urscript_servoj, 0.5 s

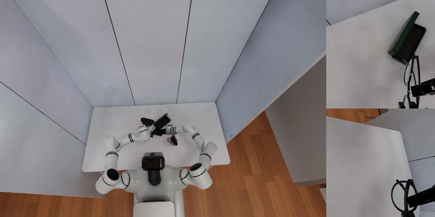R joints 38 100 -115 -57 -70 -55 12, 385 17 153, 14 84 -52, 25 48 84, 4. L joints -62 -107 119 92 139 98 -234, 366 49 165, 29 -3 -96, -36 -93 -8, 13. Camera -114 -33 1474, 48 -3 -88, -6 -100 0
servoj([0.6603, 1.7466, -1.9997, -0.9929, -1.2289, -0.9536, 0.2019]) # right
rq_move(240) # right
servoj([-1.0879, -1.8681, 2.0799, 1.6008, 2.4243, 1.7180, -4.0796]) # left
rq_move(204) # left

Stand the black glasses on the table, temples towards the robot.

servoj([0.6537, 1.7380, -2.0016, -1.0083, -1.2321, -0.9535, 0.2113]) # right
rq_move(246) # right
servoj([-1.0851, -1.8688, 2.0798, 1.6044, 2.4234, 1.7130, -4.0784]) # left
rq_move(255) # left
